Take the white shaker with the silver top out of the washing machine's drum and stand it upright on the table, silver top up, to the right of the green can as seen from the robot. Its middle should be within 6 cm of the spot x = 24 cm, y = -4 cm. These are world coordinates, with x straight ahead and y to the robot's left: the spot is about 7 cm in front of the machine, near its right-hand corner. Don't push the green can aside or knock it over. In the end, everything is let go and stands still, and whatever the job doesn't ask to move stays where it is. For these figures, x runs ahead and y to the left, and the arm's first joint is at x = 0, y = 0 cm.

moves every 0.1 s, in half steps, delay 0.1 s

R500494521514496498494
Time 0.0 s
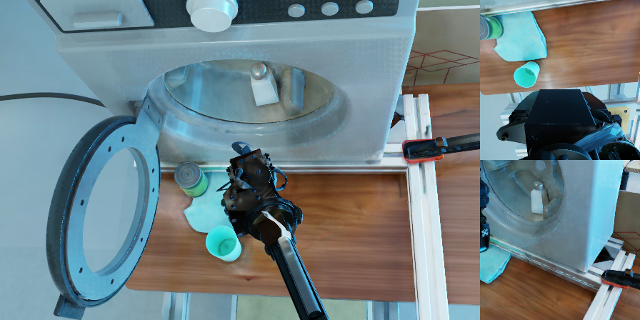C567 R483670297496599490402497517051

R501492532525490495494
R500486556538484493500
R499482570547482493500
R498482580548480494500
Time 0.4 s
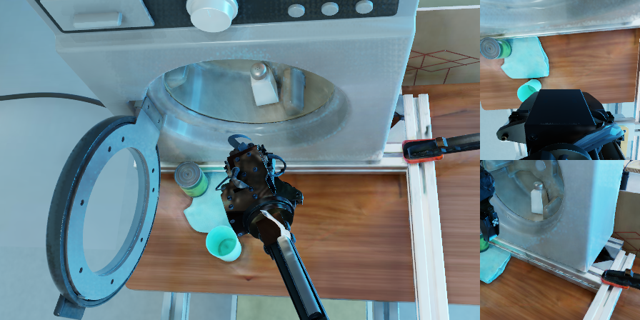C567 R483668308499599516401497511046

R497488582547480493500
R498496594545482492500
R498508603541482490500
R501516589529488493500
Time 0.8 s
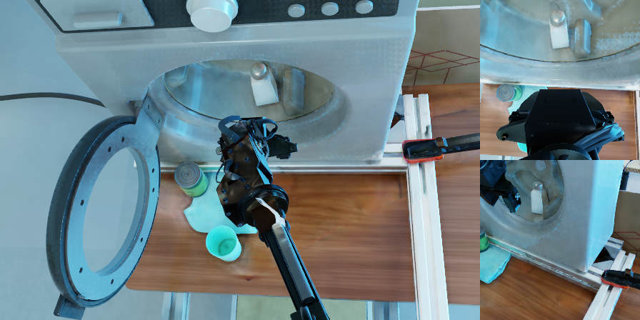C567 R482665328498586551400499497046

R500520568514492494500
R500514534505496496500
R501510507
R501504498
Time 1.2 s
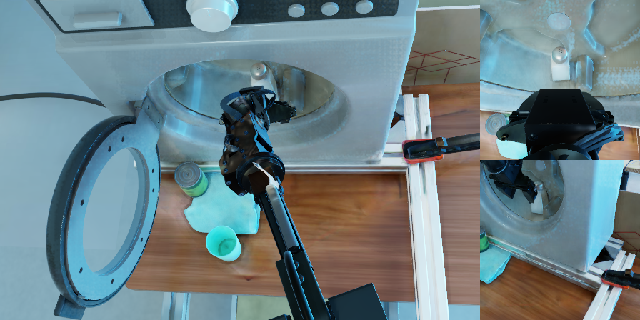C567 R482667337498582557400501495046

hold
hold
hold
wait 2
R501504498
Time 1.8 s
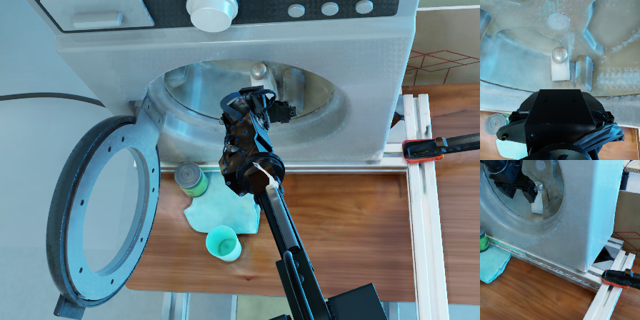C567 R482667337498582557400502495046

hold
R499514527
R496526554
R499526554
R501522550
R499518554
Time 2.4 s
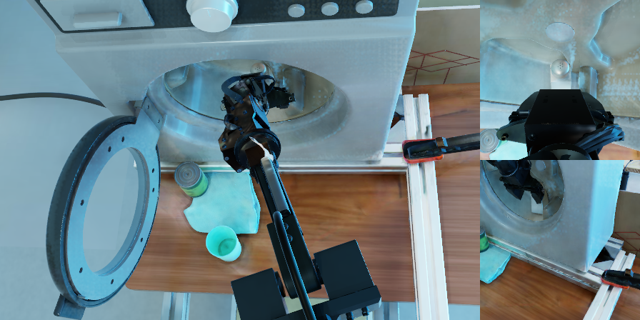C567 R482671347499583556400503494046

R499512536
R500508525
R499506529
R500504521501502503460
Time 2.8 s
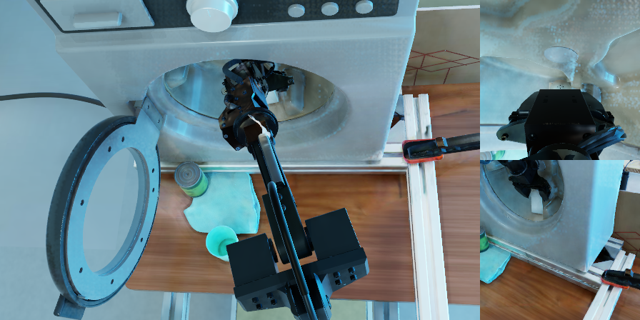C567 R482673354499582557400504493046

R502502505499502502460
R500498500499502502469
R499498502501500503470
R499496502501500503470
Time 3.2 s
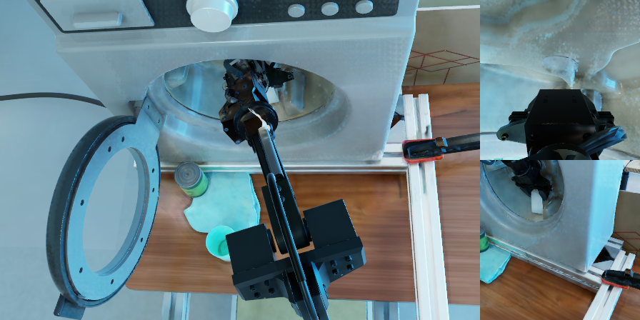C567 R482674355499582557400504493030

R500496500499502502470
R501482498504502505490
R500468496508500506490
R501464485509500505490
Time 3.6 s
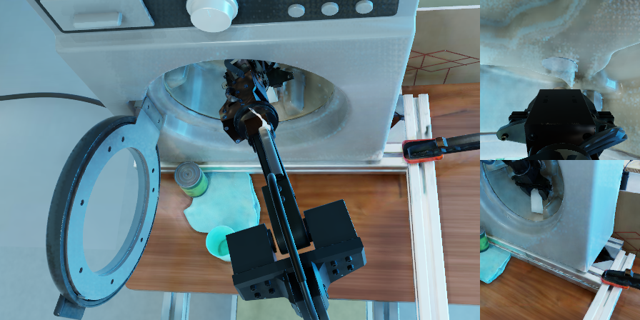C567 R482672355498581558400502494030

R501464476511500506490
R500482482507500504490
R501494494
hold
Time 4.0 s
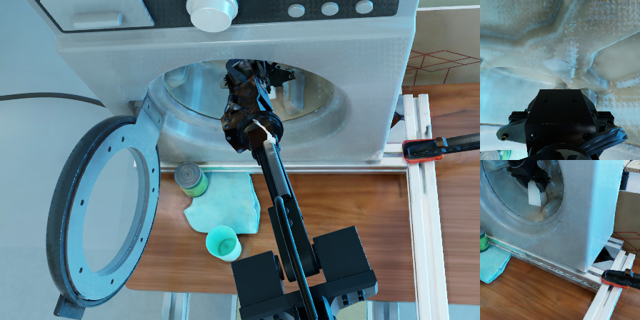C567 R482667352496578562400499494030

hold
hold
hold
hold
hold
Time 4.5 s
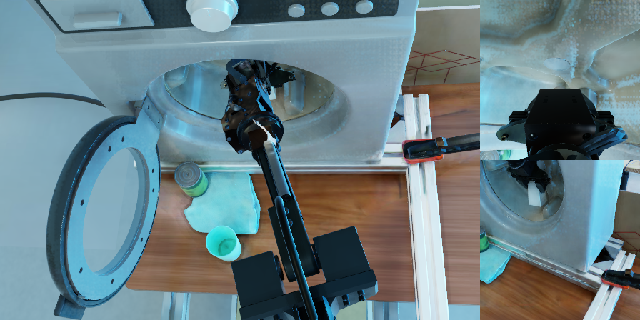C567 R482668352496578562400500494030

hold
R497494467500496500490
R496488435500490500490
R503478404500488500490
R508474387502486501490
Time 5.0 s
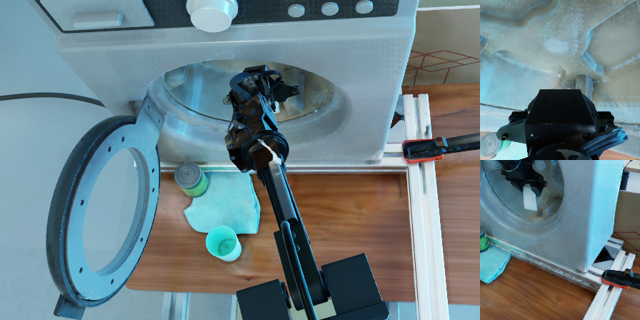C567 R483666341494579561400500490030

R536480388502496501490
R561486397500506500490
R586504419500522500490
R606518436499536502490
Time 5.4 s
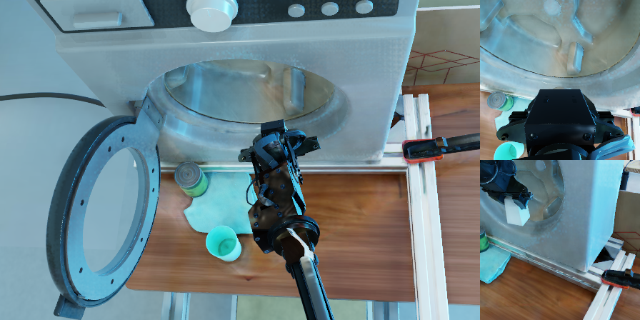C567 R493663320495577564400500492030

R608542453497540501490
R604560466500542500490
R583588476498534499490
R567610481495526502490
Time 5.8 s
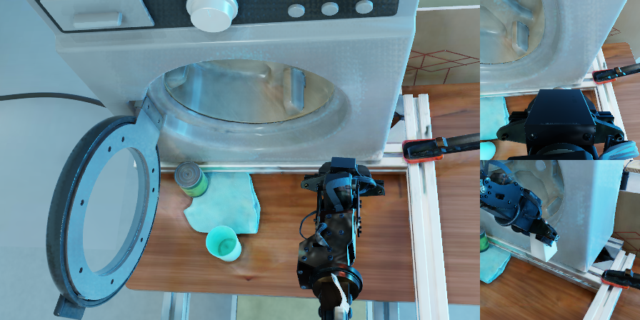C567 R511671314510576565401499516030

R540614485492516503490
R521606486490508502490
R507586490490502502490
R503568490493500501490
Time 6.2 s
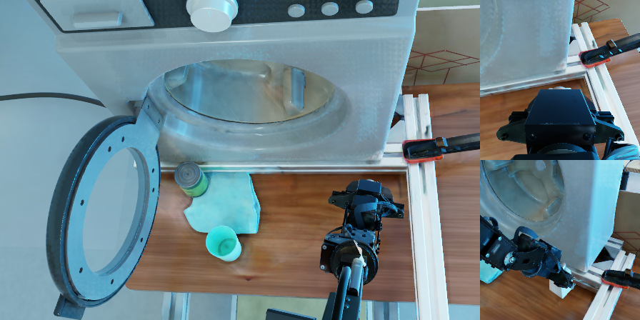C567 R519693313515577562403499525030

R501542494
R499532493493500501490
R502516496
R502508496
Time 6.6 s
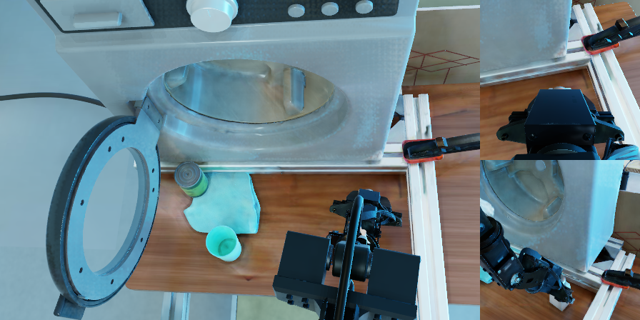C567 R519700312515578561403499525030

hold
hold
R500506500
R500510500
R501508498500500500521
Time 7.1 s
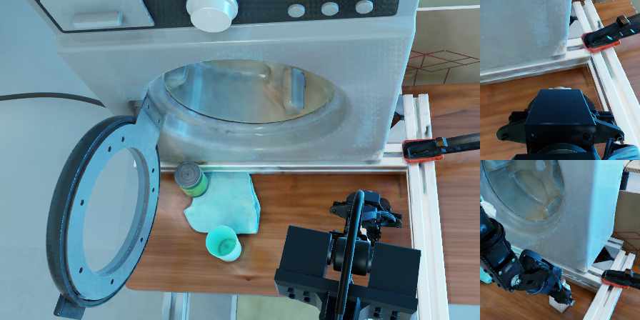C567 R519700312515578561403499525030

R501506498497500501521
R499506497497500501518
hold
R501504498
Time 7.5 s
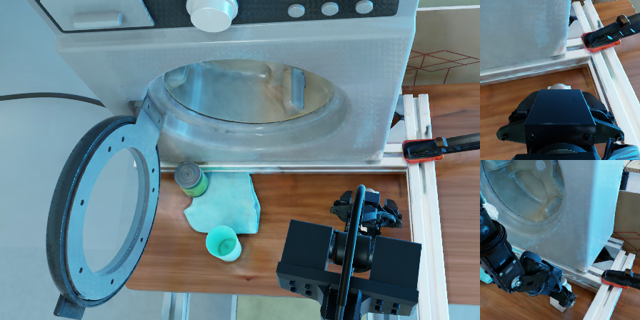C567 R519700312515577561403499525050

hold
hold
R496476482503502499500
R493450467505500498500
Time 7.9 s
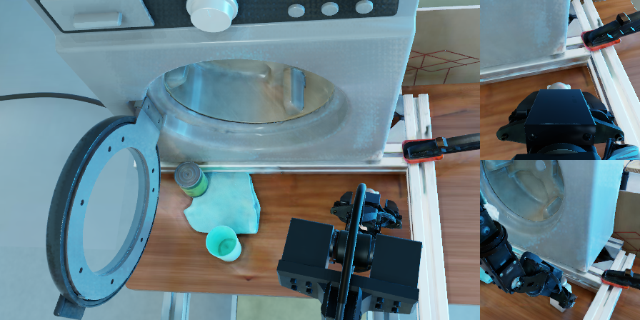C567 R519700311515577561403499525050

R491422466515500497500
R491410470522500493500
R494440486516500495500
R496476498510498498500
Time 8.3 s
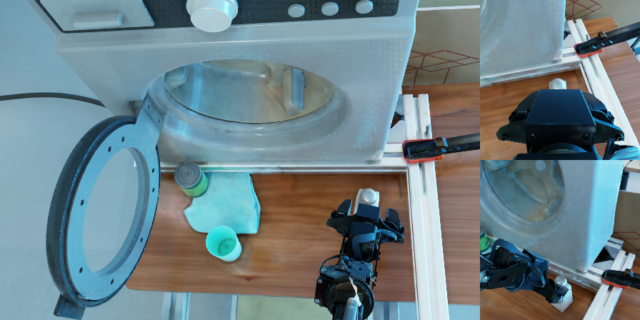C567 R518685305519570569404499526050

hold
hold
hold
hold
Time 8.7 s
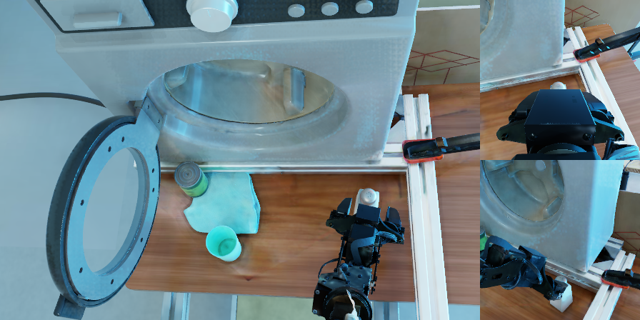C567 R518685305518570569404499527050

hold
hold
hold
hold
hold
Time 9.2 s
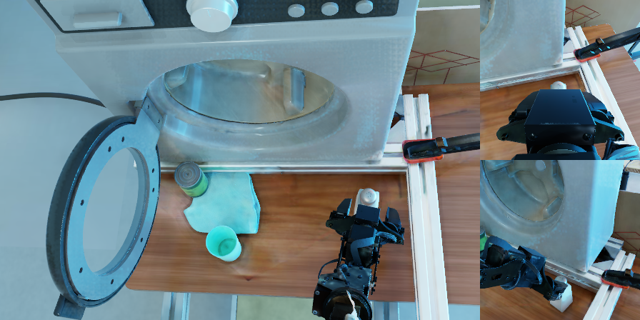C567 R518685305518570569404499526050

hold
hold
hold
hold
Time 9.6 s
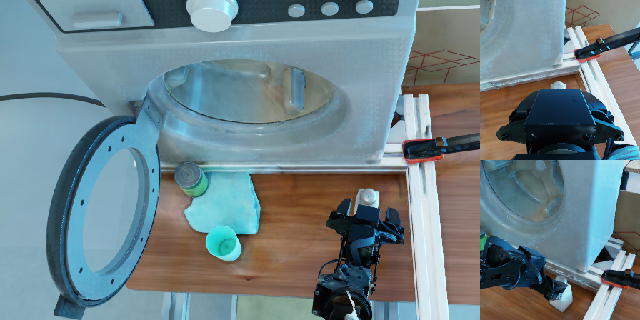C567 R518685305518570569404499526050

hold
hold
hold
hold
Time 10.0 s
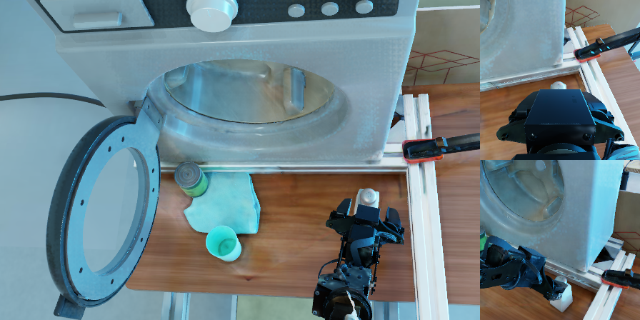C567 R518685305518570569404499526050

done
